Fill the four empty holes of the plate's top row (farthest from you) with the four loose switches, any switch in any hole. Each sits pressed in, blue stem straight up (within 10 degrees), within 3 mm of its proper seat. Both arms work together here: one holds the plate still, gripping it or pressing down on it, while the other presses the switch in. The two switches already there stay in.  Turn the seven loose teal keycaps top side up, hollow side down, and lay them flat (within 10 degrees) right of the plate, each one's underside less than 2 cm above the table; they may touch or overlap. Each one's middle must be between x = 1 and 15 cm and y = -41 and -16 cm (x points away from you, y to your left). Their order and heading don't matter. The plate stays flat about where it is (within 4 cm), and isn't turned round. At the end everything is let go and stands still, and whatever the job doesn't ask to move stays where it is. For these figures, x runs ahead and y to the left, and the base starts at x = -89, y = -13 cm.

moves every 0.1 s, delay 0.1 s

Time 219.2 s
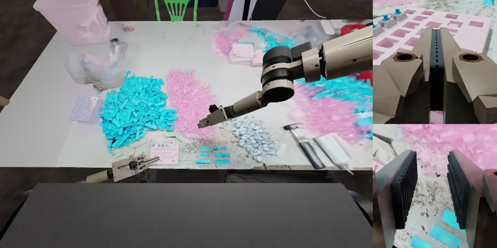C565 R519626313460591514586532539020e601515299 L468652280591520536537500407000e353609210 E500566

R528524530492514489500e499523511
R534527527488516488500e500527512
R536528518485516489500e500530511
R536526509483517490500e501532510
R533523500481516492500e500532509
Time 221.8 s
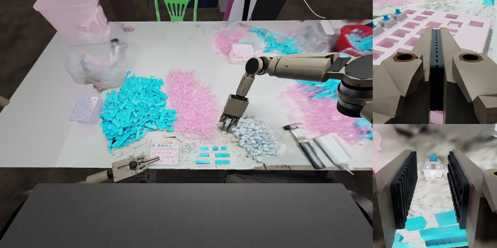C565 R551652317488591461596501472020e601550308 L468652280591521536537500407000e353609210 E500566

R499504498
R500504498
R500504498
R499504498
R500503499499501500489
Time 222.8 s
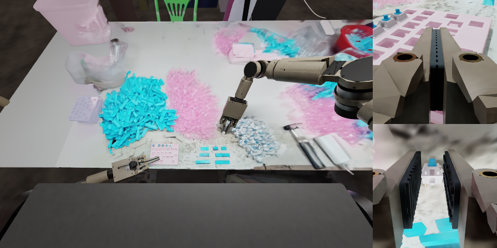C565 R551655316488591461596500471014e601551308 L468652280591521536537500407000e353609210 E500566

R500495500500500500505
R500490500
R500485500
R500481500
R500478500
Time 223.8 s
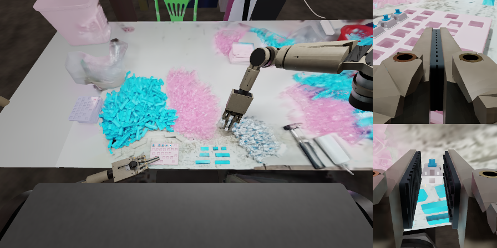C565 R551643316488591461596500471014e603543308 L468652280591521536537500407000e353609210 E500566

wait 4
R498501500e500499500
R495502501503500501500e502498500
R490503502507499503500e508496500
R483502503509499505500e510495500
R475499502510500507500e511494500
R468493501511500510500e513493499
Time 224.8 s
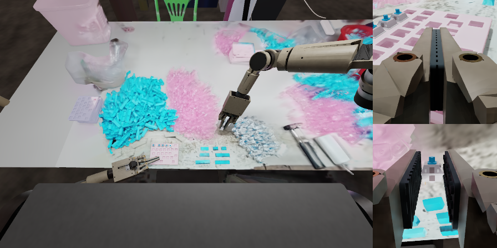C565 R542643317481595474595512473014e607540308 L468652280591521536537500407000e353609210 E500566

R461485499512499514500e516491499
R455476495512499517500e517491498
R452467490511499519500e516491498
R450457485510498520500e515491497
R455453481508498520500e514492497
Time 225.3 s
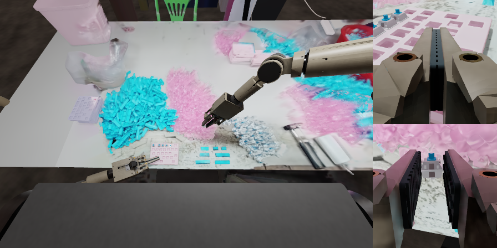C565 R517628313450587494586548481014e615536307 L468652280591521536537500407000e353609210 E500566

R459451479506498520500e514493497
R469455479504498517500e511494497
R479465483502499513500e508496498
R488479490501500507500e505498499
R496493496e501499500
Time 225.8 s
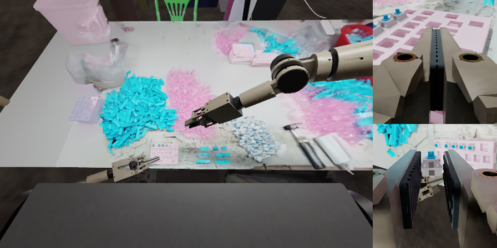C565 R502608304429570498570570487014e620533305 L468652280591521536537500407000e353609210 E500566

hold
hold
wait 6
R499502504502499501500e501505501
R495509514508497503500e499512503
R490518527515495505500e496520505
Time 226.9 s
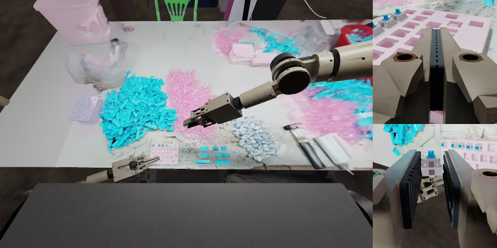C565 R501608307426568501567574493014e620537306 L468652280591521536537500407000e353609210 E500566

R487526534521493506500e494528506
R486532535526491506500e492535505
R486537532531489506500e491541504
R485540524535486507500e490546502
R485540510536483507500e490549498
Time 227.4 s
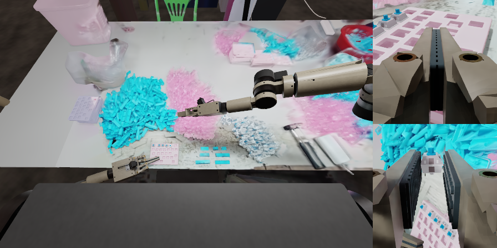C565 R494623323418555517556573539014e616552308 L468652280591520536537500407000e353609210 E500566

R484543499542480508500e487550495
R488548486546478508500e486556491
R491543466540478507500e488552488
R494534454530481506500e491543487
R497526452526483507500e492536486
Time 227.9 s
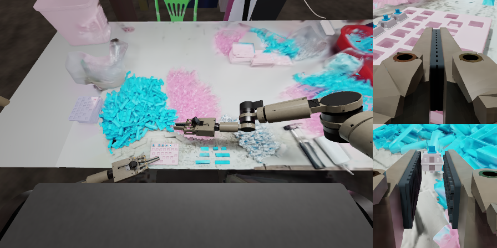C565 R487642314405529513521528594014e611577304 L468652280591520536537500407000e353609210 E500566

R500521455520486506500e493528488
R501516463514489504500e495521490
R501509478508494503500e498512494
R501503492503498501500e499505498
hold
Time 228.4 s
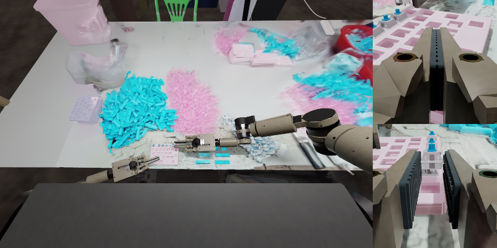C565 R487650296402518500500500600014e608589299 L468652280591521536537500407000e353609210 E500566

hold
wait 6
R502500501498501501500
R505500501
R504501500
R501502500
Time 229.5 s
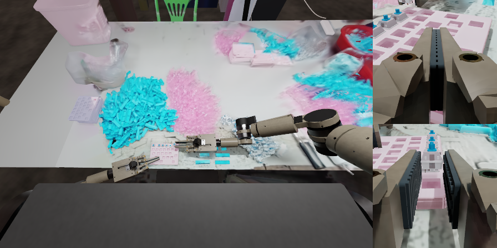C565 R488650296402517500501501600014e609589299 L468652280591521536537500407000e353609210 E500566

R500502500
R500502499e494497502
R500503499e494497502
R500504499
R499503499
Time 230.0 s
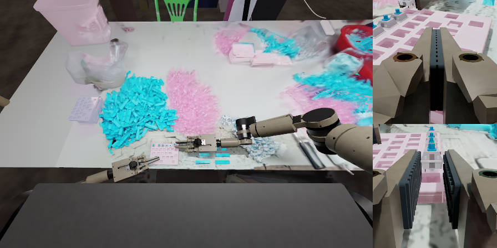C565 R489651296402517501501501600014e608589299 L468652280591521536537500407000e353609210 E500566

R499501499
R500500500
R500501500499500500514
R500501499499500500505
hold
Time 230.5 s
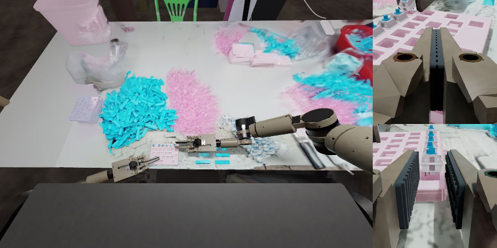C565 R488652296402517500501502600020e607589299 L468652280591521536537500407000e353609210 E500566

hold
hold
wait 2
R500497500
R500494500
R496492500501500499500
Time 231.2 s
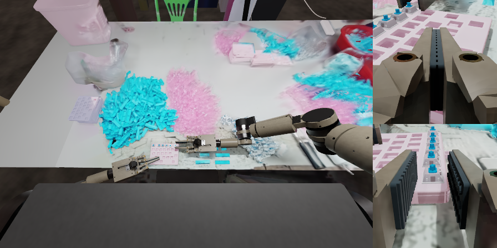C565 R488651296402518500501502600020e608588299 L468652280591521536537500407000e353609210 E500566

R491491500502499499500
R494494500
R498499500
hold
hold
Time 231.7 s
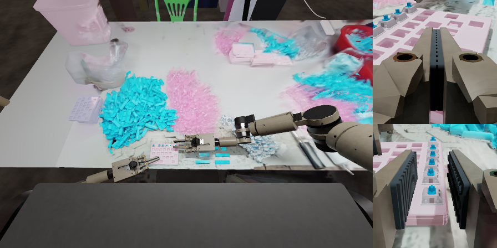C565 R486648296402518500500500600020e607587300 L468652280591521536537500407000e353609210 E500566

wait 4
R501500500500500500489
R502501500500500500489
R502502499500500500493
R502502499
R502501500
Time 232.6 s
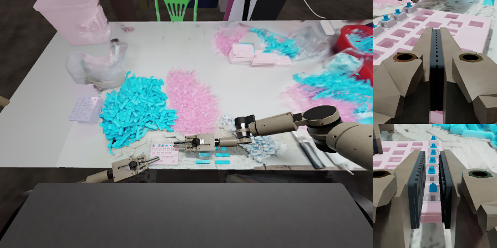C565 R487649296402518500500500600009e607587300 L468652280591521536537500407000e353609210 E500566

R501502500
R501503500
R500503500
R500502499
R500501499
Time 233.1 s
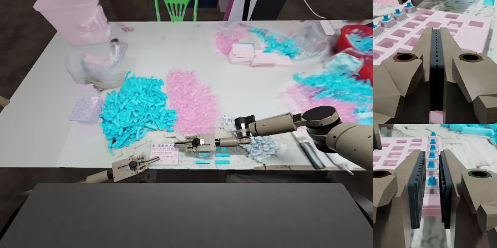C565 R487650296402518500500500600009e607587299 L468652280591521536537500407000e353609210 E500566

R500502500
R500502500
R500501500
R501502500
R501502500
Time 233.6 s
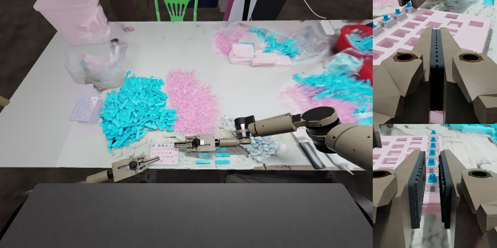C565 R487650296402518500500500600009e607588299 L468652280591521536537500407000e353609210 E500566

R500502500
hold
R500500500
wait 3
R500498500
R500495500
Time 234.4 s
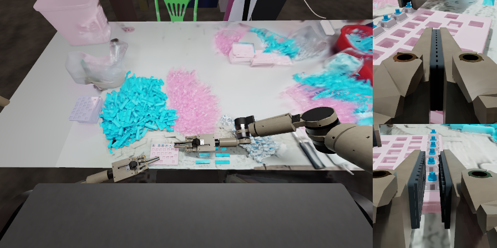C565 R487650296402518500500500600009e607588299 L468652280591521536537500407000e353609210 E500566

R500493500
R500493500
R500492500500500500512
R500491500500500500512
R500495501501500500509
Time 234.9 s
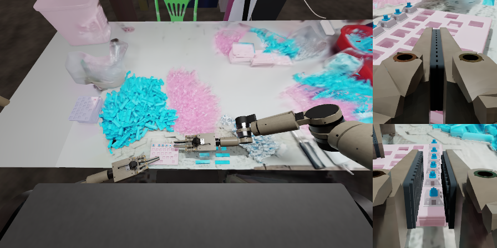C565 R487646296402519500500501600019e608586300 L468652280591521536537500407000e353609210 E500566

hold
hold
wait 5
R500496499500500500509 L500498500500499500529
R500492499499500500509 L500494500500499500529
R503485500499500500506 L497484499500500500524
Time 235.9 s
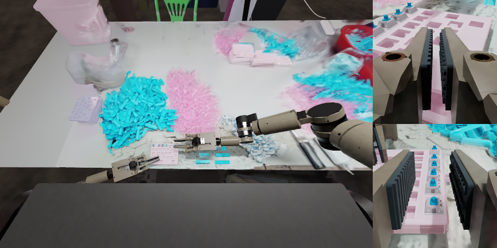C565 R487645296402519500500500600025e610584301 L468651280590521537538500408013e352608209 E500566

R506478501 L494477498499500500507
R513469501 L487470495
R519462501 L481463493
R522461502 L478463492
R524461501 L477463491
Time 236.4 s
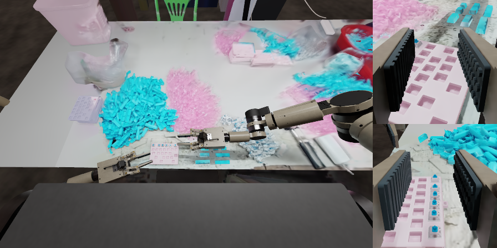C565 R493629296402519500500501600028e619573304 L461635278590521537538499408028e343599207 E500566

R521466502 L479467492
R518471502 L482472493
R510484501 L490485496
R502497500 L498498499
hold
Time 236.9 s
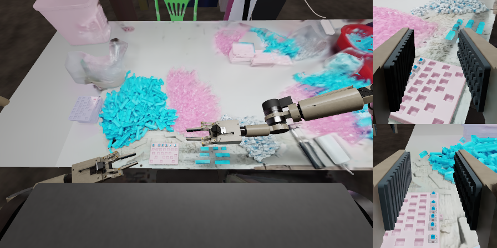C565 R502615296402519500500500600028e630560305 L453621275590521537538499408028e334585204 E500566

hold
hold
hold
hold
hold
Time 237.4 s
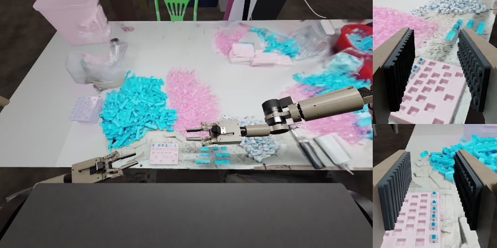C565 R502615296402519500500500600028e630560305 L453621275590521537538499408028e334585204 E500566

hold
hold
hold
hold
hold
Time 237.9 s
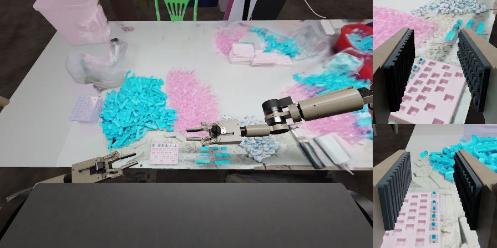C565 R502615296402519500500501600028e630560305 L453621275590521537538499408028e334585204 E500566

hold
hold
hold
hold
hold
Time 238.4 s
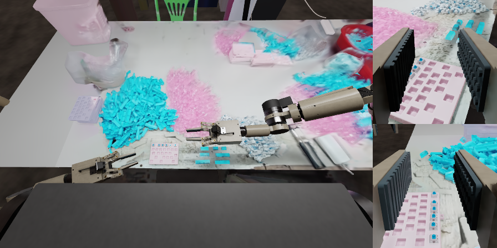C565 R502615296402519500500501600028e630560305 L453621275590521537538499408028e334585204 E500566

done
